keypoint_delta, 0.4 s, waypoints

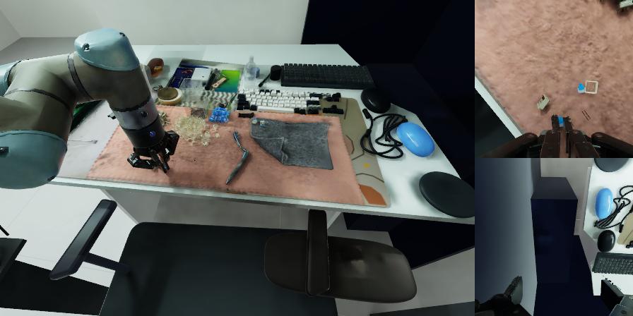R 681 63 375, 2 88 48, -100 0 6, 88. L -208 455 337, 0 100 1, 69 -1 72, 7. Camera 482, -3 78 62, 100 3 0

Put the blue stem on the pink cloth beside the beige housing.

L500504500512499512488500488
